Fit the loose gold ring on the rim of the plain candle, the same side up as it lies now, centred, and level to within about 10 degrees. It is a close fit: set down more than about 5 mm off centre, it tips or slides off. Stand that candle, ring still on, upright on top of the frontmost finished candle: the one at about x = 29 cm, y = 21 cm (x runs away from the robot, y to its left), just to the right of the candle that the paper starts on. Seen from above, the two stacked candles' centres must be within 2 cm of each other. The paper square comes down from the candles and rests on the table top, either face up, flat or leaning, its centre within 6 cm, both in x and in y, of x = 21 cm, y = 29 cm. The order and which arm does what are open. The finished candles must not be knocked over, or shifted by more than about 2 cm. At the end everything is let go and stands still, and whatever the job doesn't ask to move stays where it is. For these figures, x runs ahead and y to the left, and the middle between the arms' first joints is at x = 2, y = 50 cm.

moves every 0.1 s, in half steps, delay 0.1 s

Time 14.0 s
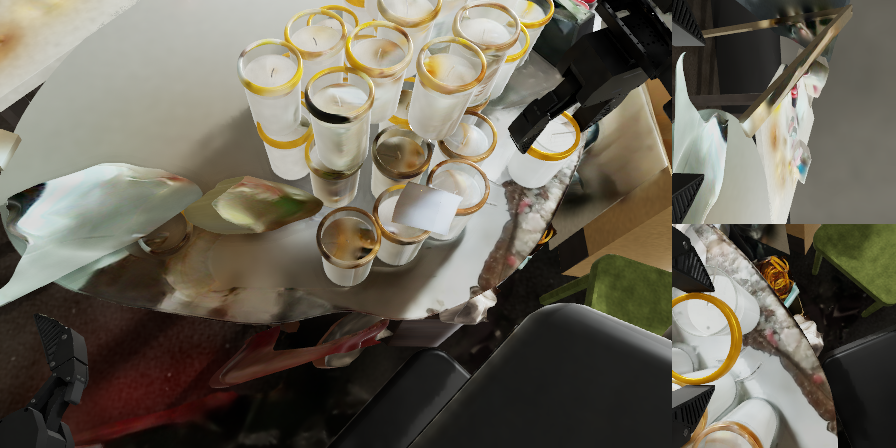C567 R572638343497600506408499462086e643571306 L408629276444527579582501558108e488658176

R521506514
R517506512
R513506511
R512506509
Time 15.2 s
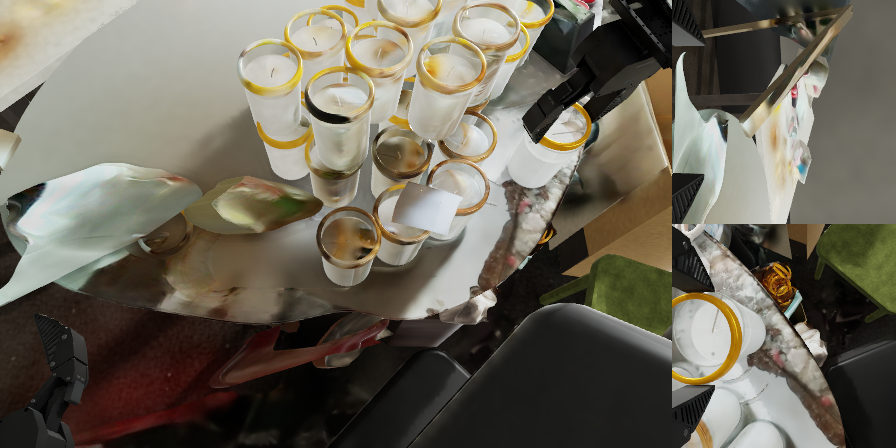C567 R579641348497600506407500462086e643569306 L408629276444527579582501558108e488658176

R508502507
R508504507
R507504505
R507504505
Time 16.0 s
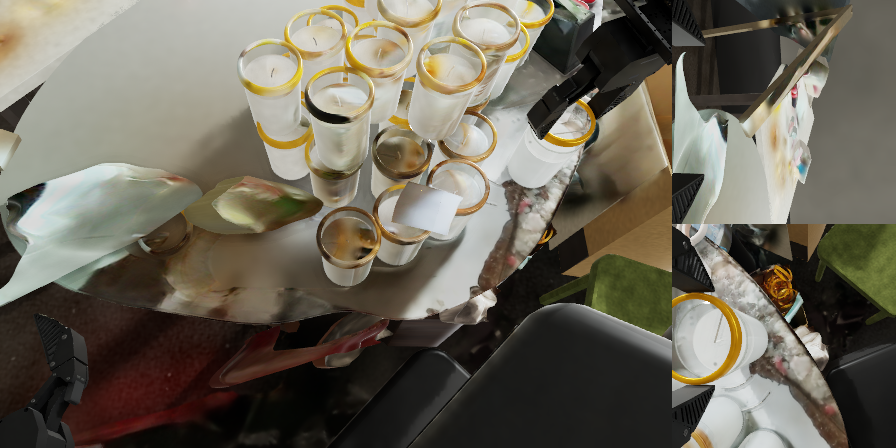C567 R581642350497600506407500462086e643570306 L408629276444527579582501558108e488658176

R501502496
R500506494
R499506491
R500504494
R501506496
R501508498
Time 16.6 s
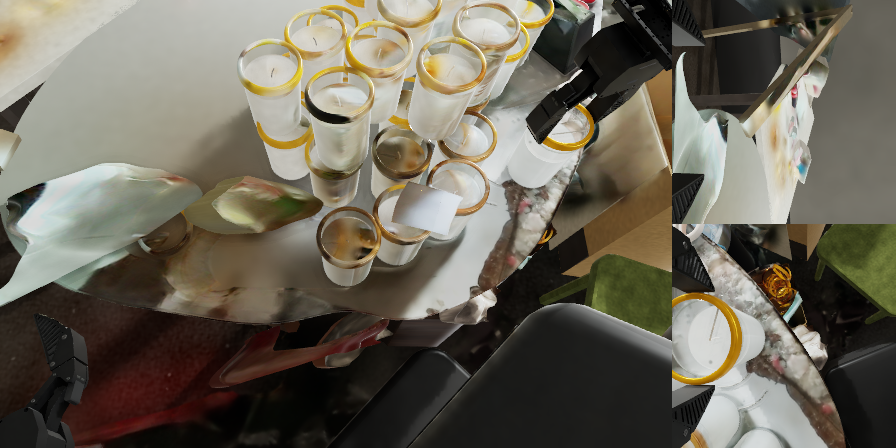C567 R581643349497600506408500462086e643570306 L408629276444527579582501558108e488658176

R501510498
R500506500
R500506500
R500508500
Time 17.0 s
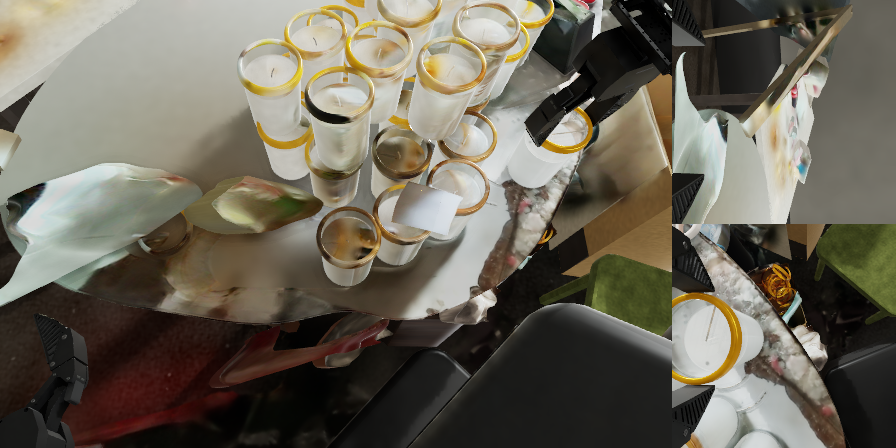C567 R581644349497600506408500462086e643570306 L408629276444527579582501558108e488658176

R500508500
R498508499
R498510499
R499508497
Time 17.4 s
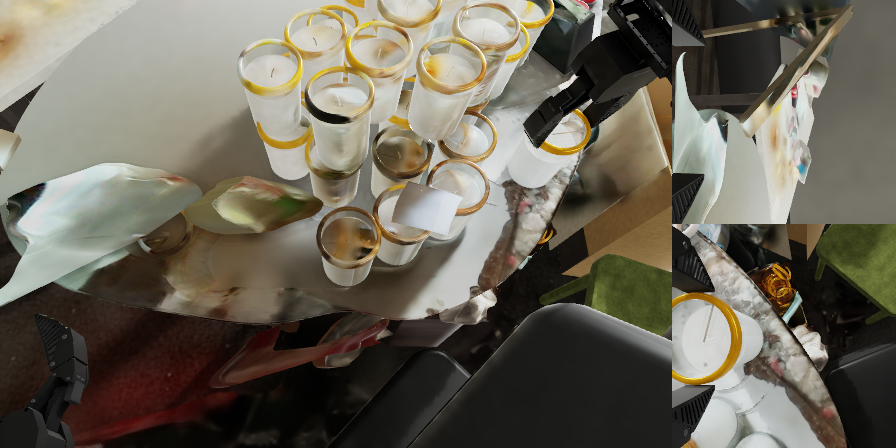C567 R581646349497600506407500462086e643571306 L408629276444527579582501558108e488658176

R499506497
R498504499
hold
hold
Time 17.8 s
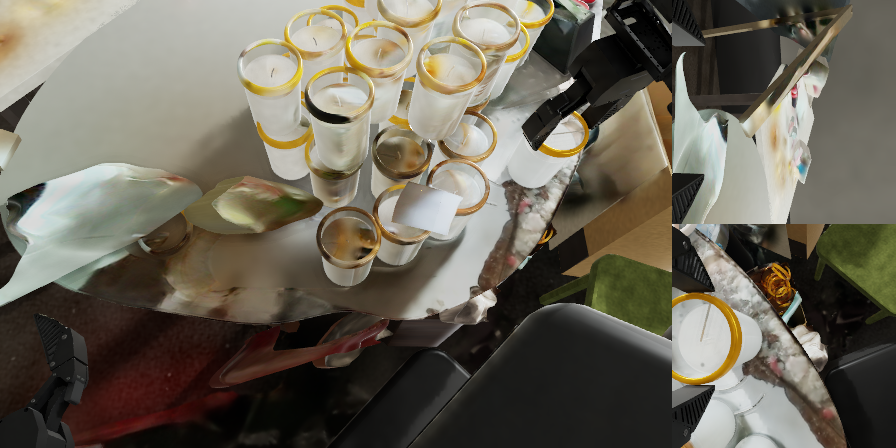C567 R581647349497600506407500462086e643571306 L408629276444527579582501558108e488658176

hold
R500500500500500500515
R500500500500500500515
R493460495500502500512
R487420489500504500506
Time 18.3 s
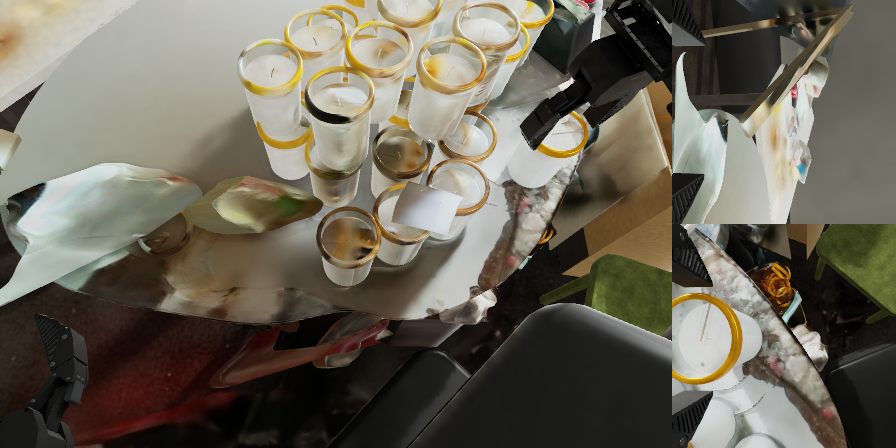C567 R580645349497600506407500462096e643571306 L408629276444527579582501558108e488658176

R481442489500506500500
R479482486501510498500
R479500482499510497500
R488500487
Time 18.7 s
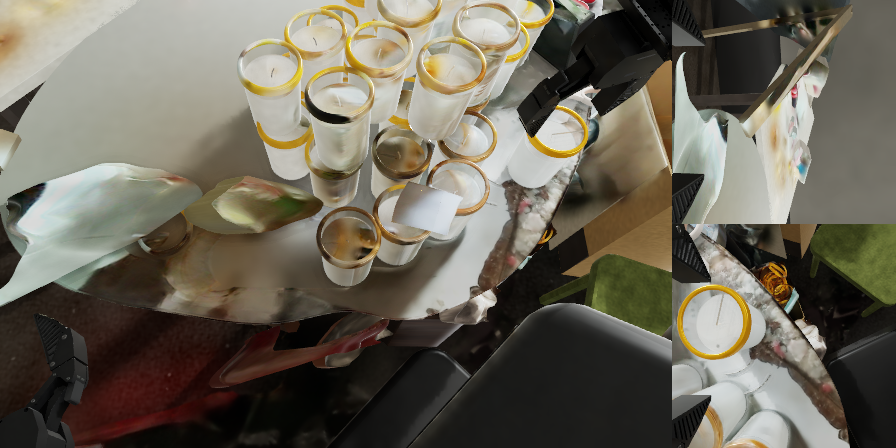C567 R576637346498600506405500468099e643568305 L408629276444527579582501558108e488658176

R498500495
hold
hold
R492498493498504499494
R481498487496508501494
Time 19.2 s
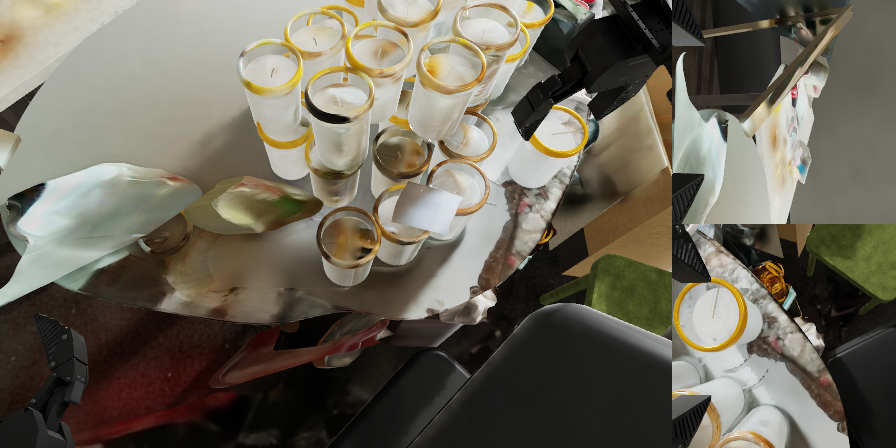C567 R575637345498600505405500470099e643568305 L408629276444527579582501558108e488658176

R476500485494508500495
R476500485494508498500
R474500484494508498500
R483500489
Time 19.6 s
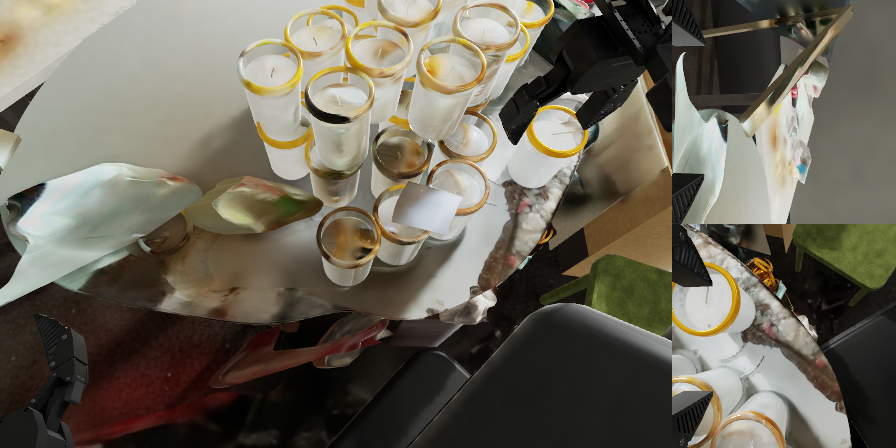C567 R570636342499600501403499476094e642568307 L408629276444527579582501558108e488658176

R495500496
hold
hold
R496500499e499502502
R487502495499502502500e499506504
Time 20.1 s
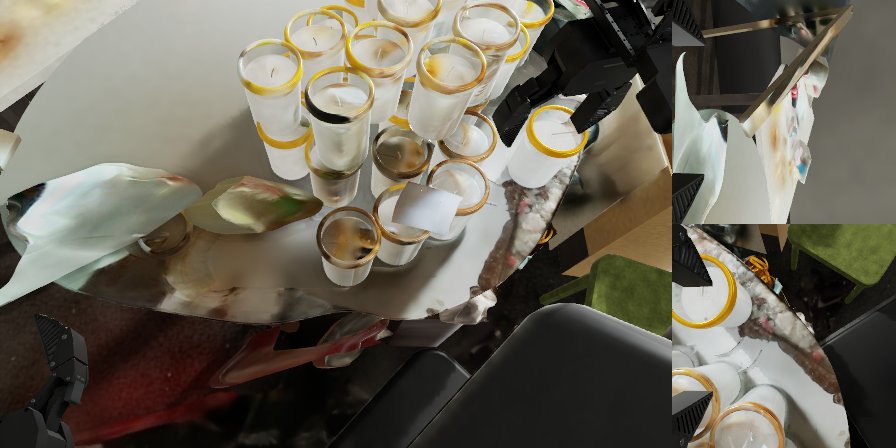C567 R569636341499600500403500477094e642568308 L408629276444527579582501558108e488658176

R473504492498506506500e497512508
R462506488495508509500e496518511
R450504484495510509500e494524517
R441504481492510510500e490528522
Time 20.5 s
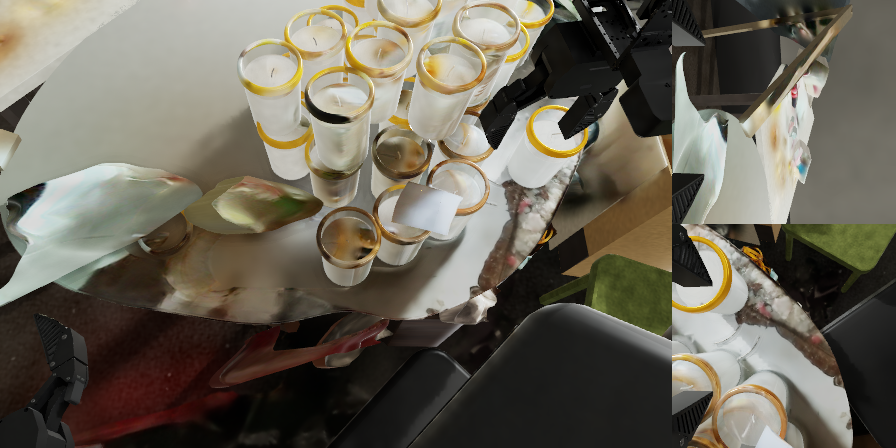C567 R563637340496600498402496483094e641570309 L408629276444527579582501558108e488658176

R432502476492512510500e487530525
R429502472492514510500e484530528
R427498467492512510500e481528529
R426496465491514507500e475526534
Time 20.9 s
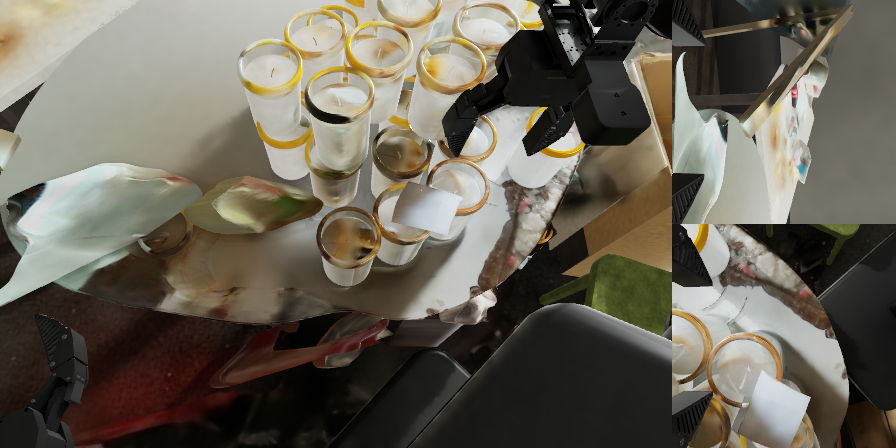C567 R550638335489599493401489493094e638576314 L408629276444527579582501558108e488658176

R429494462492514505500e472524537
R434494459492514504500e470520536
R438492459493514502500e466514536
R447492459496514501500e464508536
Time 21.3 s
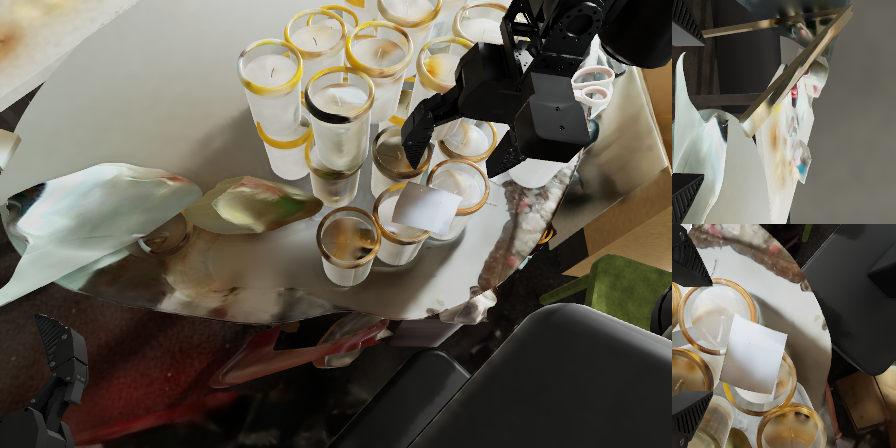C567 R536637328485598489401486506094e633580321 L408629276444527579582501558108e488658176

R457494461497512497500e464502534
R467496463498512495500e463496533
R476496466500514494500e463492531
R487498472505514491500e465486528
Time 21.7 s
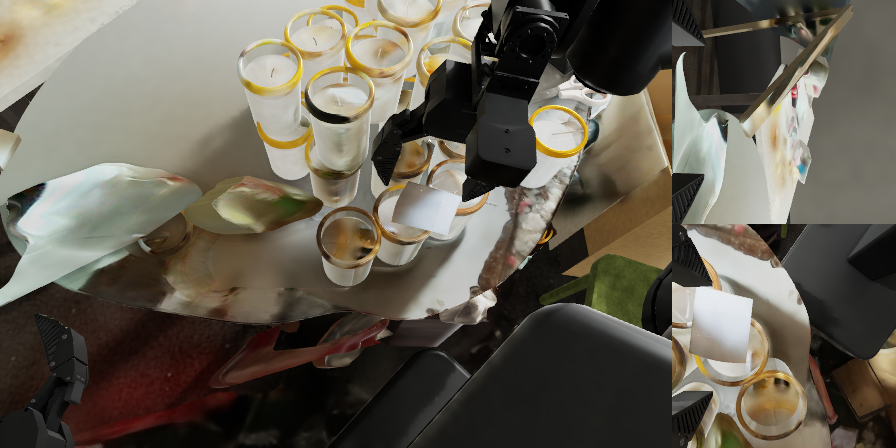C567 R529637320487598488402489518094e625580328 L408629276444527579582501558108e488658176

R494500476505514491500e465482526
R500500481505514491500e469480521
R507500488508514490500e472474518
R511500493510512491500e474472514
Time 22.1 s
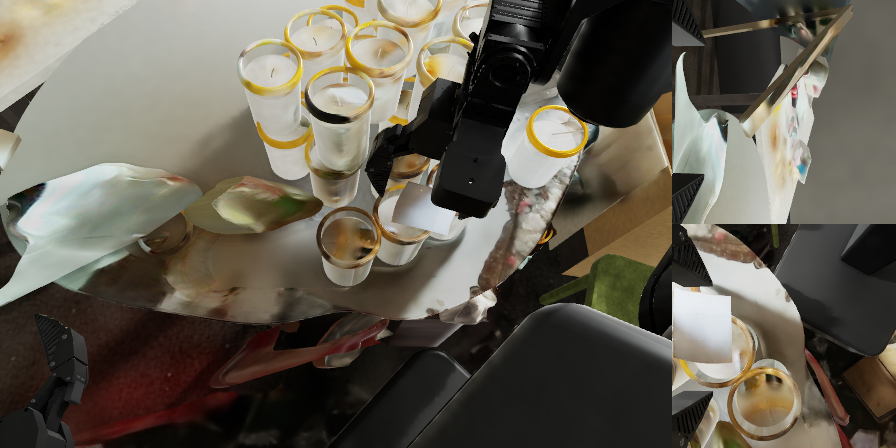C567 R528637316493599492404496529094e619577333 L408629276444527579582501558108e488658176

R513498500509512493500e480474510
R514498503509510493500e483478507
R512500502508508495500e485480505
R510500502506506496500e490486505
